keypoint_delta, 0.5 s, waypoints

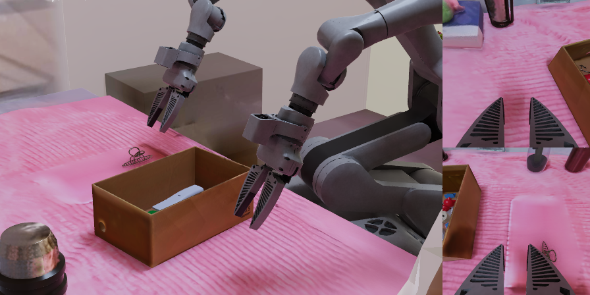R -176 685 1814, -41 84 -36, -66 -1 75, 48. L 55 682 1275, -43 87 -23, -48 0 88, 53. Camera 833, 0 38 92, 100 0 0

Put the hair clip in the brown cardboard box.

R462566588499498494493498502 L500500500498500504502500496
